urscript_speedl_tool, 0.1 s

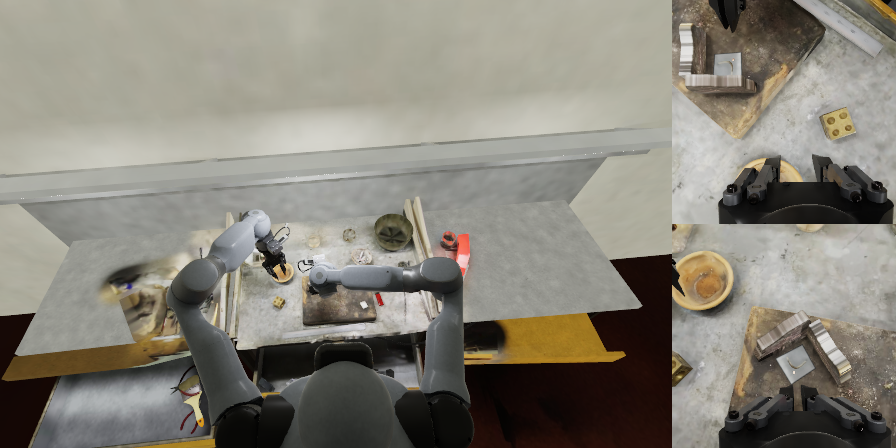R -85 1167 598, -9 94 32, 97 0 25, 9. L -249 1151 657, 15 98 -15, -71 0 -71, 34. Camera 1258, -2 78 63, 100 2 0

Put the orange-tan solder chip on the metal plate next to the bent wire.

speedl(in_tool([-0.014, -0.006, -0.150, -0.03, 0.01, -0.01]), a=5) # right
rq_move(229) # right
speedl(in_tool([0.000, 0.000, 0.000, 0.00, 0.00, 0.00]), a=5) # left
rq_move(157) # left
